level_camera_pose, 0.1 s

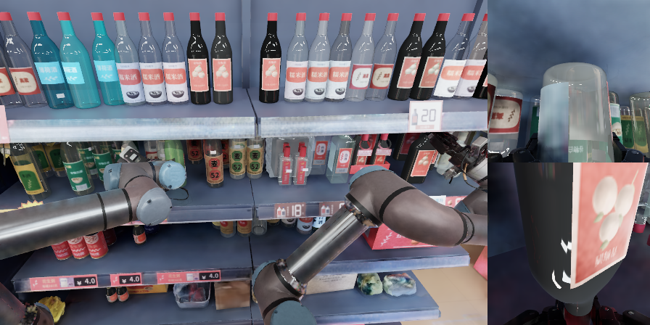R 645 328 872, -60 -46 65, -73 0 -68, 30. L -394 457 829, -66 30 69, -72 1 -69, 74. Camera 538, 0 46 89, 100 0 0
R661582468440454565427500432030 L401614457434530569428501431074

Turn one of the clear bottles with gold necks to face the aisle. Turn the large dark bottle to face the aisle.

R661582468439454565427500432006 L401615457434530569428500430040
